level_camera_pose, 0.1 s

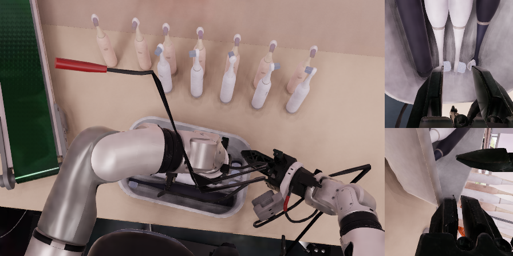R 101 896 204, -78 37 50, -31 -93 19, 6. L 48 902 177, 19 98 0, 24 -5 97, 26. Camera 972, 0 96 28, 100 0 0
R525724301422537550469407519006 L512725294519598500524495597026

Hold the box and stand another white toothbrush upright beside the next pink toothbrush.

R526725300422539549467408521008 L512725295519598502524493597025
